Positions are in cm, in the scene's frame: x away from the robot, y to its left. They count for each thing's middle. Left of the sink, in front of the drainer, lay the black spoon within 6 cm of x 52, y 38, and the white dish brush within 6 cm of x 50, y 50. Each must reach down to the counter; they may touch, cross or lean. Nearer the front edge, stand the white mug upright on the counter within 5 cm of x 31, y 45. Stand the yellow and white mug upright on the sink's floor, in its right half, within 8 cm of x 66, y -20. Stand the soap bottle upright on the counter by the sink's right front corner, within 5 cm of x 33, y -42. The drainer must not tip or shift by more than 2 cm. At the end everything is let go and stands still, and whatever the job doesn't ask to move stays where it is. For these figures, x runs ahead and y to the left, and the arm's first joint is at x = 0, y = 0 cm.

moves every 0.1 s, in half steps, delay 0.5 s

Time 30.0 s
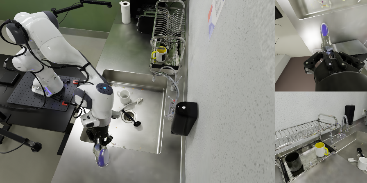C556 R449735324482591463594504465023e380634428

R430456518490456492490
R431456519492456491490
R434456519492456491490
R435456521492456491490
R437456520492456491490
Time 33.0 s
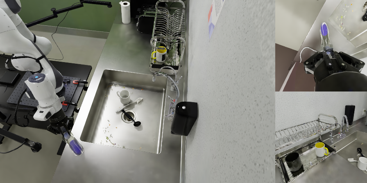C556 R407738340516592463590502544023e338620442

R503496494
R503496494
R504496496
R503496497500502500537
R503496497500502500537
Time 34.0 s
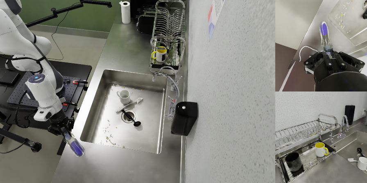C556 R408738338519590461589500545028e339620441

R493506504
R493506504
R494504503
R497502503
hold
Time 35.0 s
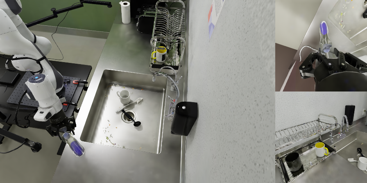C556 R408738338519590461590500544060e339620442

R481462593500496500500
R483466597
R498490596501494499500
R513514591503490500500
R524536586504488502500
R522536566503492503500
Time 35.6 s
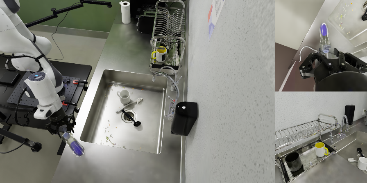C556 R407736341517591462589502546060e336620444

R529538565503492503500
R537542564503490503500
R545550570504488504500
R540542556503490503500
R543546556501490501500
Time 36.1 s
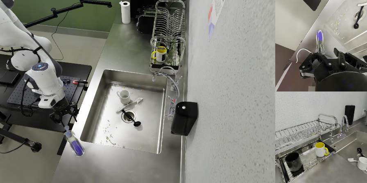C556 R409737357518592466586502551060e328620451

R544548557501490501500
R546554566503488503500
R538546554503490500500
R540546556503490500500
R542550559504490502500
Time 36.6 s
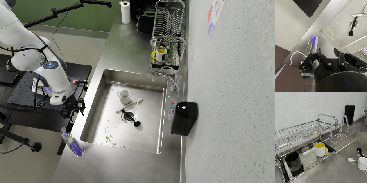C556 R415744368516594470581504558060e331620450

R548554567504488502500
R541546557504492502500
R542548559506492500500
R544550560506492500500
R552554566506490500500
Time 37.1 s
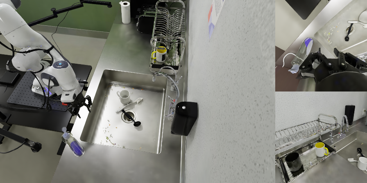C556 R421752378515595474576505565060e338619447

R546546553506492500500
R548548556506492500500
R551550556506492503500
R555554564506490503500
R550546552506492500500
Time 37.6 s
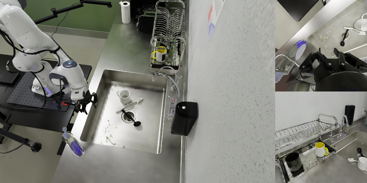C556 R427761390514597478570506571060e347620445

R551548553506492500500
R551552556507492502500
R555556564507490502500
R548548553506492500500
R550550555507490502500
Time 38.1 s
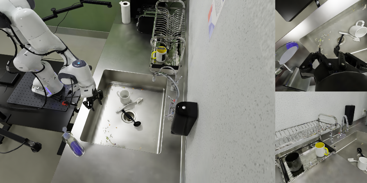C556 R434769401512598482564507577060e357621443

R550552558507488502500
R555556564507486502500
R547548552506490500500
R548550556507490502500
R550552558507488502500
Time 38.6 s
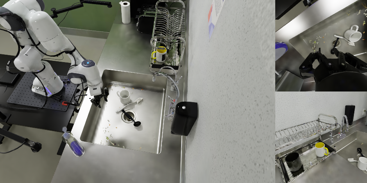C556 R441777411509599486558506581060e368625443

R555556566507486502500
R547548555507490502500
R548550556507490502500
R550552558508488503500
R554556565507486505500
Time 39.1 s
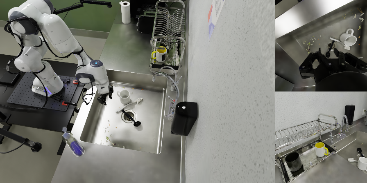C556 R447785422507599490552506586060e379629443

R544548555507490505500
R543550556507490505500
R541548554507490505500
R541546552507490505500
R537540547505492506500
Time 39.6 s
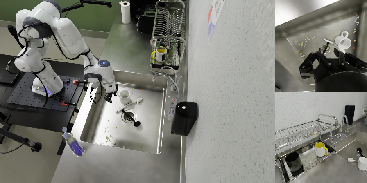C556 R455793432505600493544504590060e388635443

R532532538504494504500
R528526531504496502500
R524522527504496502500
R519518524
R517516522504498502500
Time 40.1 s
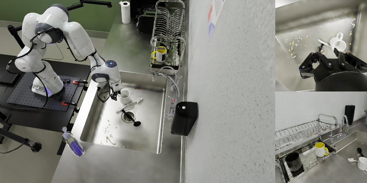C556 R461801442502600497537502593060e397642444

R516514521
R516514521504498502500
R516512521
R513510518
R511508515
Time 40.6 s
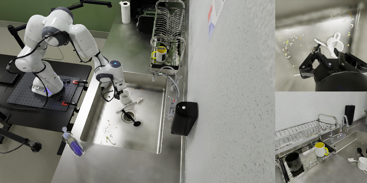C556 R465805447500600498533502594060e401646445

R508504512
R505502509
R504500507
R504500507
R504500507
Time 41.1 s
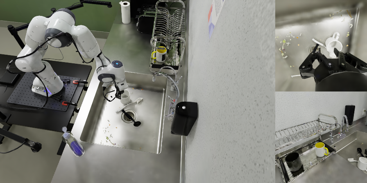C556 R467808449500600499532501595060e403648445

R503500503
hold
hold
hold
hold
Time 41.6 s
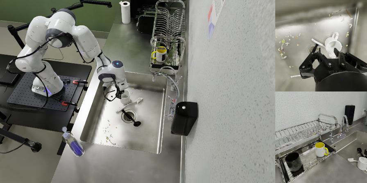C556 R467808450500600499532501595060e404649445

hold
hold
hold
hold
hold
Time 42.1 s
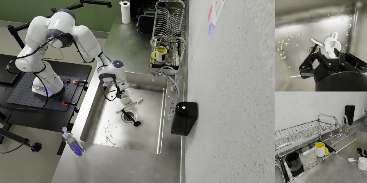C556 R467808451500600500532501595060e404649445

R500518500500498500488
R501536499500498500488
R504550499500498500490
R509556498
R512554495
R513546494
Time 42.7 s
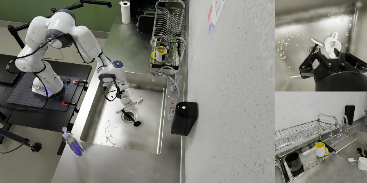C556 R467808451500600500532500595059e404649445

R515538492
R513530494
R513524494496498496500
R512522495496498496500
R512522495496498496500
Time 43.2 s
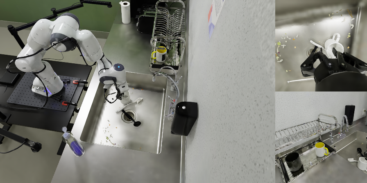C556 R466815451497600501532500595048e408654444

R512522495497498494500
R512516495497498494500
R512510495497498494500
R510506493496498496500
R509502495496498496500
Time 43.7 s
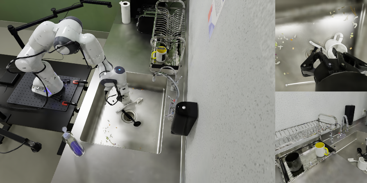C556 R467820451497600501532500595048e410658443

R509502495496498496500
R506502495496498496500
R506502497
R503502497
hold
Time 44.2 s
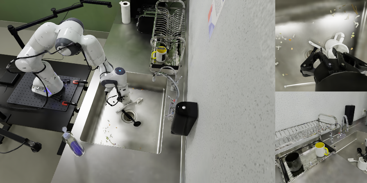C556 R467822451497600502532500595048e412660444

hold
hold
hold
hold
hold
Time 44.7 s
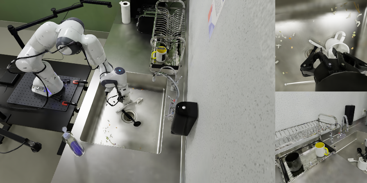C556 R468823450499600500531500595048e412661445

hold
R499498501500502500460
R499498501500502500460
R499498501500500500460
R499498501500500500464
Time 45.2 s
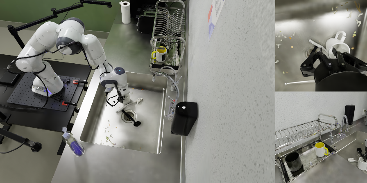C556 R468823450499600500531501595048e412661445

R499498501500500500474
R499498501500500500483
R499498501500500500493
R496500501500500500493
R496500501500500500493
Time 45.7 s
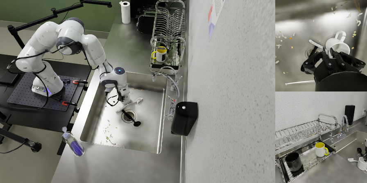C556 R468823450499600499532501595022e412661445

R496500501
R496500501
R496500501
R496500501
R496474501
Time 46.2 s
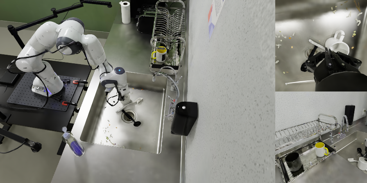C556 R469823450500600500532500595007e411660445

R496448504
R492408518501494501493
R489374532501490501494
R482348557500482503494
R474336575500476503494
R475372555499480501494
R469378561499478501494
R466380566499474501494
R462372583500470503494
R463362596501468501494
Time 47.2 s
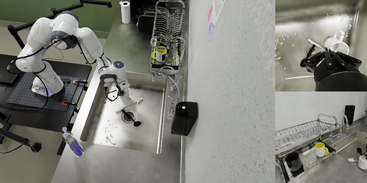C556 R468810456500600500528500596007e406651447

R461360606500466500494
R459366610500464500494
R460388601500468500494
R464410592500472500494
R469426582500474500494
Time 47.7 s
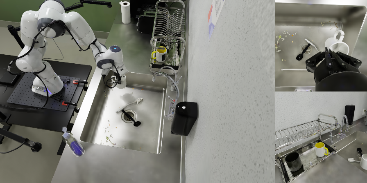C556 R463791471499600500513500599007e392637452

R479444557499480501494
R482452560501482501494
R481456568501480501494
R479458581501478501494
R484460571501482501494
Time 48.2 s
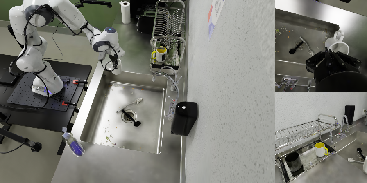C556 R456773492500600500494500600007e378628458

R485462576501482501494
R489466580501484501494
R489468591501482501494
R493470579501486501494
R495476583501486501494
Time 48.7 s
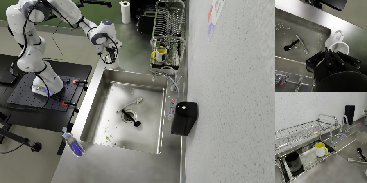C556 R450769505500600499483501598007e373626462

R494480586501486501494
R493484596501484501494
R497486583500486503494
R499492588500486503494
R498498591500484503494
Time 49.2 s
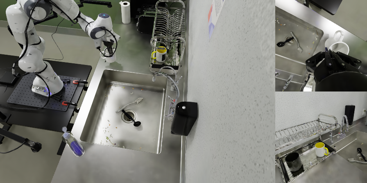C556 R445767518500600499472501596007e372626465

R498502596500484503494
R500520584500486503494
R507530567500490503494
R515536549501494501494
R521530535
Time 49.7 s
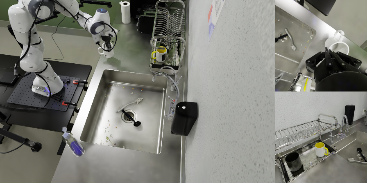C556 R440767532500600499463501593007e373627469

R527526527
R530520524
R529514523
R529510523
R527504521
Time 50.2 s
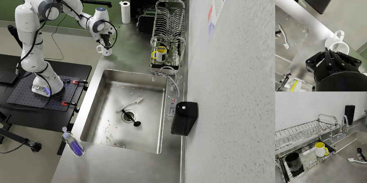C556 R435773542499600498456501590007e379631473

R527502521
R527500521
R527502521
R526502520
R526500520
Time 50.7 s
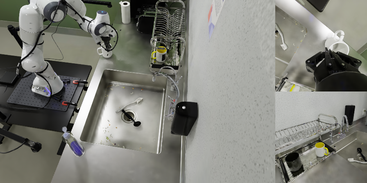C556 R436778543498600498455501590007e384634474

R525500518
R523500517
R523498517
R523498517
R520498517
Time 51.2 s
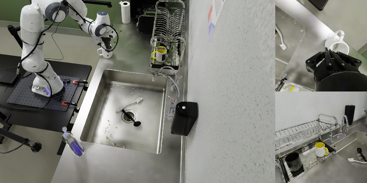C556 R436780543499600499455501590007e385635475

R514498512
R508498506
hold
hold
R497498497
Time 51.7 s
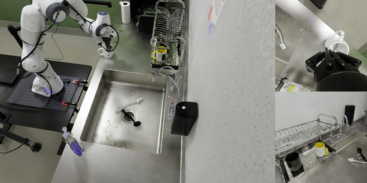C556 R438780544499600499456500590007e386636475

R497498497
R497498497
R497498497
R497498497
R497498497
R497498497
R497498497
R497498497
R497498497
R497498497
R497498497
R497498497
R499498496
R499498496
R499498496497500500540
R499498496497500500540
R500498497500500500540
R501500499500500500531
R500502500500500500522
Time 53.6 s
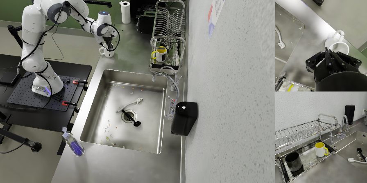C556 R439780546500600500456500590007e387637476

R499504499500500500513
hold
hold
hold
hold
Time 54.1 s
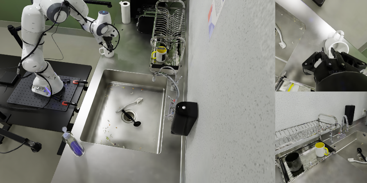C556 R439780545500600499455501590040e386636476

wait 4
R501478501
R501454501
R505420493
R505390485
R515416457
R522454432
R525496415501500504500
R526524409501500507500
